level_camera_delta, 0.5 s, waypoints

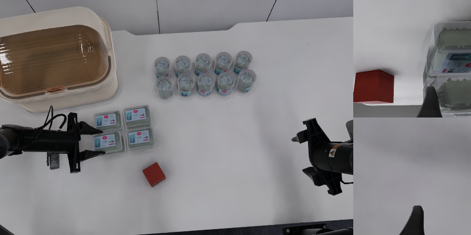R 305 656 147, -9 96 28, 32 29 -90, 72. L -226 779 207, 73 67 13, -18 0 98, 56. Camera 845, 0 94 34, 100 0 0

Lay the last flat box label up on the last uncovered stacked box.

R500500500500500500499 L502516500500501500495
